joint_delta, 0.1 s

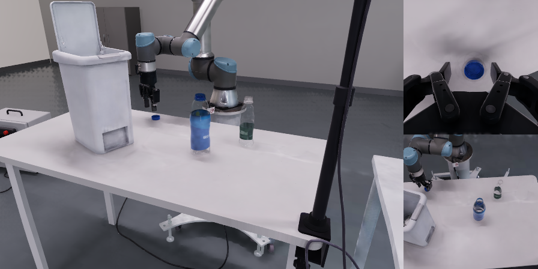R joints 106 -93 -130 -48 90 15, 428 -20 63, 0 0 -100, 1 -100 0, 62. Camera 1030 1127 484, -56 -72 -40, -79 61 0

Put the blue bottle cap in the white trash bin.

R498501440559501502501
